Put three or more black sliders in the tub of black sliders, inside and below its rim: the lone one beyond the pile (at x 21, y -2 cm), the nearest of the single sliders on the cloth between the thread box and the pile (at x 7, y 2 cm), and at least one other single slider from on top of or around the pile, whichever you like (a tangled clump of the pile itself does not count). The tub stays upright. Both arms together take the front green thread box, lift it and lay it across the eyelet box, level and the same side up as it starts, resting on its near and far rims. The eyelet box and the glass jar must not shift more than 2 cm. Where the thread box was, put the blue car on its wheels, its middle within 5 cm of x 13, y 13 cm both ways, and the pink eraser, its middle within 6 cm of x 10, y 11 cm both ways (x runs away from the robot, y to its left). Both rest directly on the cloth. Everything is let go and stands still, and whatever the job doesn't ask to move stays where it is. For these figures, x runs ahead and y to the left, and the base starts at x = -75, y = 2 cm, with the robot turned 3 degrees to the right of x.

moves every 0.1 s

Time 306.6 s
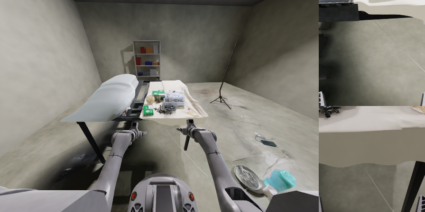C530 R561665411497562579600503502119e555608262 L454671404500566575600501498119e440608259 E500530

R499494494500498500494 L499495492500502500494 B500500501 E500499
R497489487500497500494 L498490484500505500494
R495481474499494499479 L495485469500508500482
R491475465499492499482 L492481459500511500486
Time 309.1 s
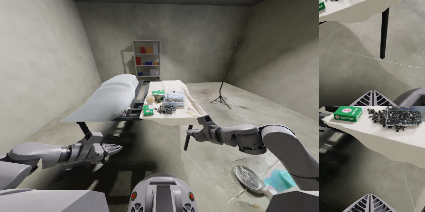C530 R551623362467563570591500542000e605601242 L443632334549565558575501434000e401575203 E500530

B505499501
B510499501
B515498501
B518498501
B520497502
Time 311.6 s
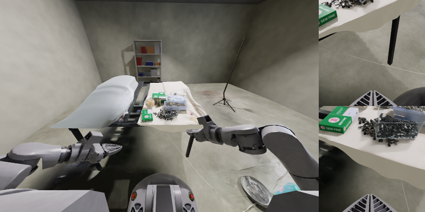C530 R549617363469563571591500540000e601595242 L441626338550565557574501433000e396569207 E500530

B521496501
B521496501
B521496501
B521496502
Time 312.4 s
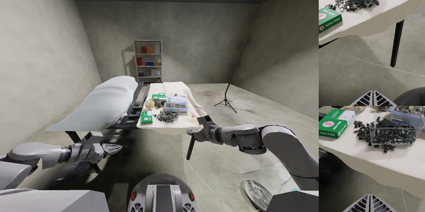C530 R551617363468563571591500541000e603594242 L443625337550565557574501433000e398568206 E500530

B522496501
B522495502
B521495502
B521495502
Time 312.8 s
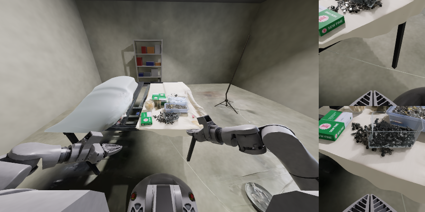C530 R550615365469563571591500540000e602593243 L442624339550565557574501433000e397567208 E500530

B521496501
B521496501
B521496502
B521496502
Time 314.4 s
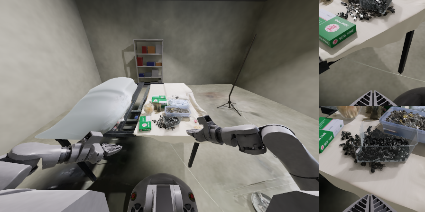C530 R550620364468563571591500541000e602597242 L442628337550565557574501433000e398572207 E500530

B521496501
B521496501
B521496502
B521496502
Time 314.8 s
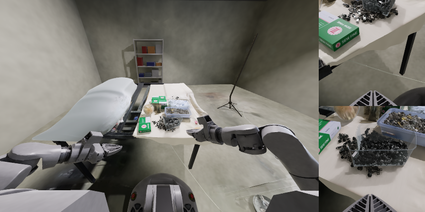C530 R548617363469563571591500540000e600595241 L440626337551565557574501433000e395569206 E500530

B521496502
B521496501
B521496501
B521496502
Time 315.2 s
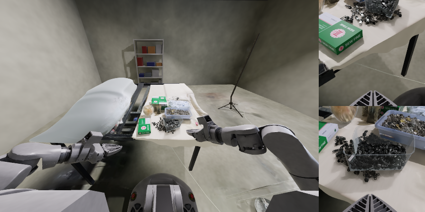C530 R547616364469563571592500540000e598594242 L438625339551565556574501432000e393568208 E500530

B521496502
B521496502
B521496501
B521496501
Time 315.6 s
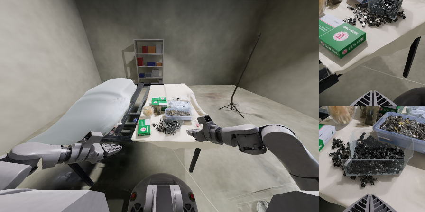C530 R550615364468563571591500541000e602592243 L442623337550565557574501433000e398567206 E500530

B521495502
B521495502
B521495502
B521496501
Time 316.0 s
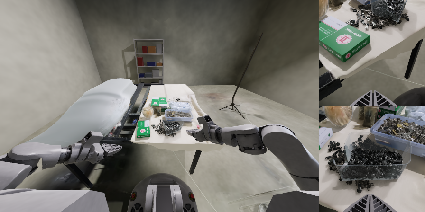C530 R550618362468563571591500541000e602596241 L442627336550565557574501433000e398570205 E500530

B522496501
B522496502
B522496502
B521496502
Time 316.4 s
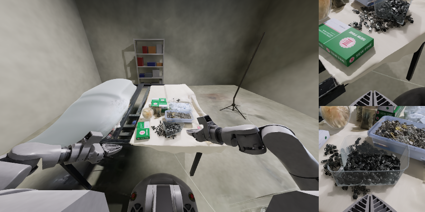C530 R548617364468563571591500541000e601595243 L441626337550565557575501433000e397569206 E500530

B521496501
B521496501
B521496501
B521496502
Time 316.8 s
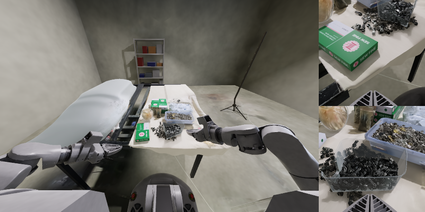C529 R550616364468563571591500541000e602594243 L442625338550565557575501433000e398568207 E500530

B521496502
B521496502
B521495502
B521495501
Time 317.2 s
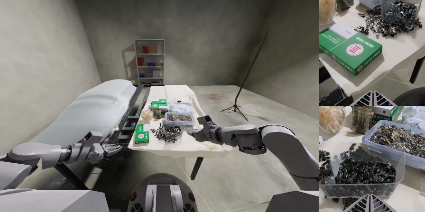C530 R550618364468563571591500541000e603596243 L442626337550565557575501433000e398570206 E500530

B521495501
B521496502
B521496502
B521496502
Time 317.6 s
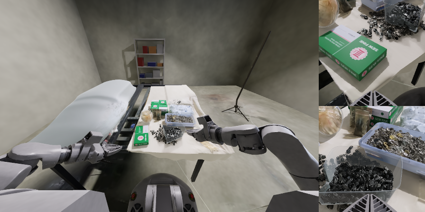C529 R548616365468563571591500541000e601593244 L440624338550565557575501434000e397568207 E500530

B521496501
B521496501
B521496501
B521496502
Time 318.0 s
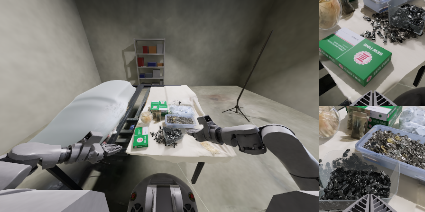C531 R550620363469563571592500540000e601597242 L441628337551565557574501433000e396571206 E500530

B521496502
B521496502
B521496502
B521496501
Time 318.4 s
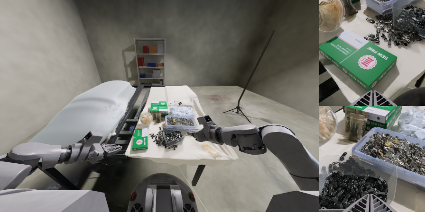C530 R550617364468563571591500541000e603594243 L442625338550565557575501433000e398569207 E500530

B521495501
B522495501
B522495502
B522496502
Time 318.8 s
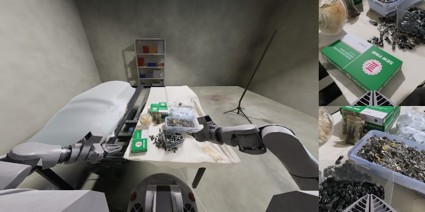C529 R548614365468563571591500541000e600592244 L440623339550565557574501433000e396566208 E500530

B521496502
B521496502
B521496501
B521496501
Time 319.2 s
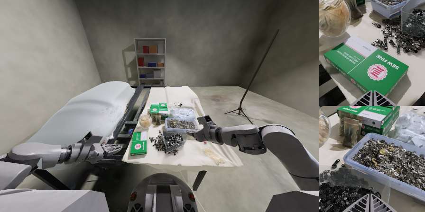C530 R549618365468563571591500541000e602595243 L441626338550565557574501433000e397570207 E500530

B521496501
B516496501
B511497501
B507497501
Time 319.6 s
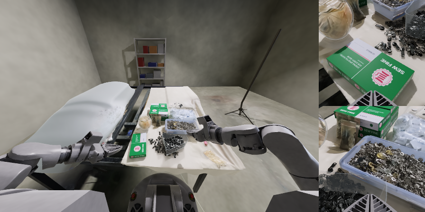C530 R548617367469563571591500540000e599595246 L440626341550565557574501433000e395569210 E500530

hold
hold
hold
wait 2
R491501500498499499500 L500504507
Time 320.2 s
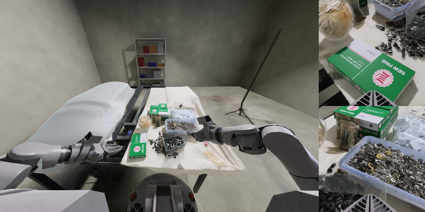C530 R545624363468563570591500541000e598601244 L438633337550565557574501433000e393576207 E500530

R481502500497497498500 L500508513500500502500
R464502502496494497500e504494541 L499510519500500503500
R453504503495493495500e503491554 L497512521500500503500
R448500510495493494500 L496512522500500504500
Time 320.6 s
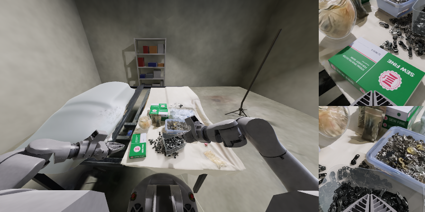C530 R527629360465572560587501550000e598599260 L439637344549567556574503432000e391578214 E500530

R443497513495492494500 L497512522500500504500
R440496515495491494500e527439586 L497512522500500504500
R447498519496493493500e516429590 L496512522500500504500
R444505522496493492500e489440585 L496511523501500504500
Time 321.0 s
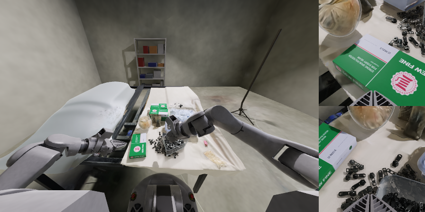C530 R503635358463580546579502561000e599586286 L439643351546569555573506432000e388579223 E500530

R439512523495493492500e461459575 L496511523501500504500
R440514521497493494500e449476557 L496509521500500503500
R445513516498493497500 L496507519501500503500
R462514506498494499500 L496504512
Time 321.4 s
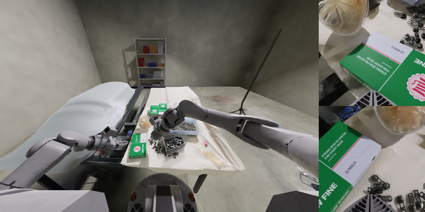C530 R482643364465586538574500567000e584577306 L439647358544571555573508432000e387580230 E500530

R475512500498495498500 L498501505
R488507498499498499500e491492509 L498500503
R494501499e499492506 L498500502
R498496503 L498501502
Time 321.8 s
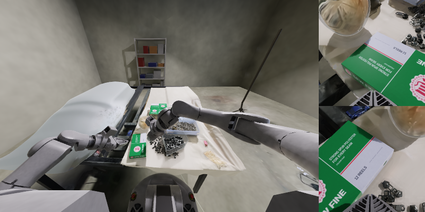C530 R478646364465587536572500569000e580576309 L438647359544571556573509432000e387580230 E500530

hold
hold
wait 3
R500505499 L500504499
R500509499 L500509499
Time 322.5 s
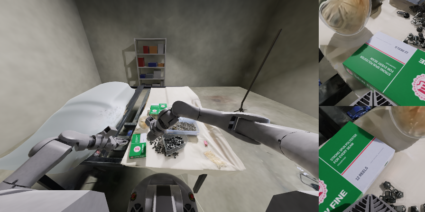C530 R477647364465587536572501570000e580576308 L438648359543571556573510432000e388581230 E500530

R500516500 L500516498
R501521500e502500499 L500520498
R499520499e501499500 L502519499
R498512505 L503517499
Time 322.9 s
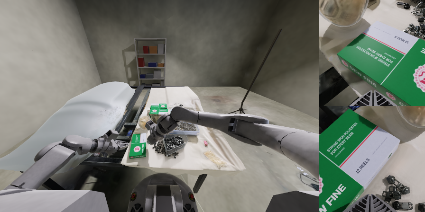C530 R477654363465587535572501570000e581577308 L438654359543571556572509432000e389582230 E500530

R495509503 L505511500
R492507499 L506506501
R491504498 L508502502
R491502498 L508500501
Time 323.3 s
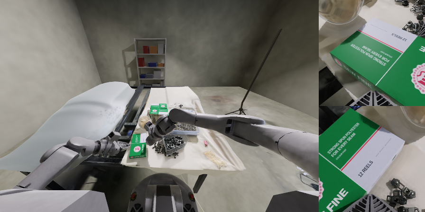C530 R474656363465587535572501570000e578578308 L441657359543571556572509432000e390583231 E500530

R492501499e493495505 L508499501
R492501499e494494506 L508499501
R491498499 L509499500
R490497499 L510499499
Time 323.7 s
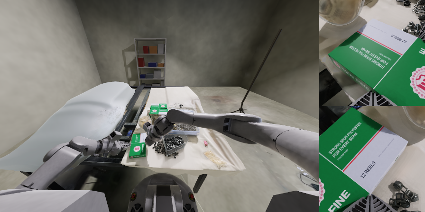C530 R473657364466587536572499569000e577577309 L442658360542571557573511433000e390584232 E500530

R491497498 L510498498
R492497497 L510498497
R493494496 L510494497
R493490496e500489507 L510491497
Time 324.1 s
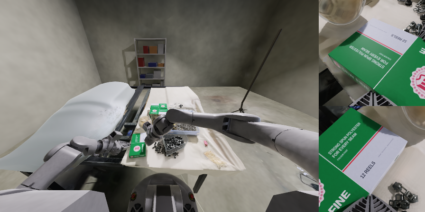C530 R473656363467587536572499569000e576576310 L441657361541572557574511433000e390584232 E500530

R493483496e501485510 L510484497
R493476500 L511478497499501497500
R494476501 L512477496499502497500
R494476500 L512476497500502497500
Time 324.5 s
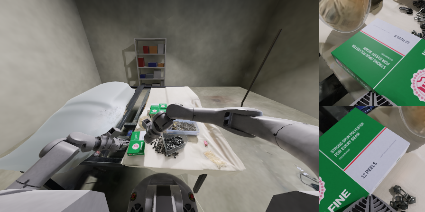C530 R472649363466587536572500569000e577571313 L441650361540572557574511434000e389583232 E500530

R495481499 L513482496499502497500
R495487499e502483509 L513487495499502497500
R495492498e501485507 L512492495500503497500
R494491502 L512495496500503498500
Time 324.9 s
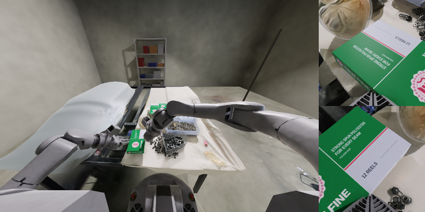C530 R473646363467587536572499569000e578567315 L441646361540571557574511434000e388582233 E500530

R494495500 L512498495499502498500
R494497498 L512499494499502497500
R494497498 L512498495499502497500
R494497498 L512498495499502497500
R494497497 L512498495499502497500
R494497497 L512498495499502498500
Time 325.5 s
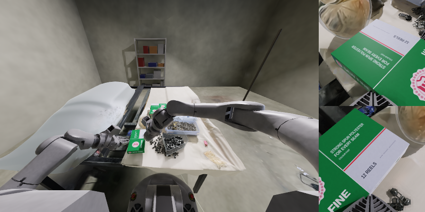C530 R473645363466587536572499569000e578566315 L441646361540572557574511434000e388582233 E500530

R498492498 L516493496499502498500
R503487499 L520487497499503497500
R510477501 L528477499500503497500
R517470502e519472506 L534470500500503497500
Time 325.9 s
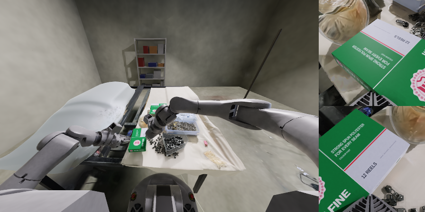C530 R477640363466587536572500569000e583563315 L445641362540572557574511434000e388583237 E500530

R528465504500500500500e529466503 L544465502500505497500
R534460508501501501500 L551462504500506497500
R544469509501502501500 L560468505500509495500
R550477507 L566475506501512494500
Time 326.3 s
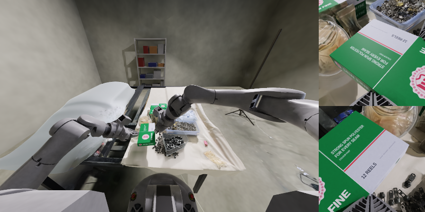C530 R494629366468587537574499567000e596552312 L463631365546571554569509429000e389584250 E500530

R553487505499502502500e544484475 L569483506501514493500
R554493505500502502500e541488471 L570489506500515492500
R556496506500503501500 L572490507500516492500
R555497506 L571489508501516492500
